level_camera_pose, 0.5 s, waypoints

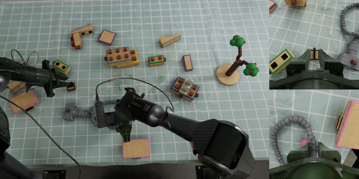R -52 796 185, -17 99 -3, 21 1 -98, 15. L -267 786 356, 62 76 17, 27 0 -96, 20. Camera 856, 0 93 38, 100 0 0
R487699296483599497521501402015 L433696339562576517527500404020

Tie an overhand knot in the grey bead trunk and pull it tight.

R486706293484599494535500406000 L433696339562577517527501404019
